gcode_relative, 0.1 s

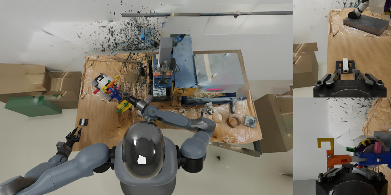R 435 195 255, 59 80 -13, -8 -10 -99, 0. L 215 499 60, 80 -9 -60, -11 -99 0, 29. Camera -16 -15 1283, 36 1 -93, -1 -100 -1

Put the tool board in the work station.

T2 G91 G1 X0.0 Y0.1 Z-2.1 A0.0 B0.0 C0.0 S30.0
